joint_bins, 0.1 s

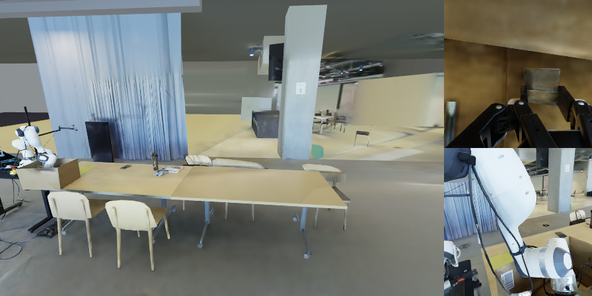R joints -31 41 7 -113 -65 137 -77, 482 -326 57, -20 -54 -82, -92 -17 34, 37. Camera 2949 -2300 1130, -14 95 -27, 99 14 0

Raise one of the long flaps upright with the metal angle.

128 128 128 128 128 128 128 1
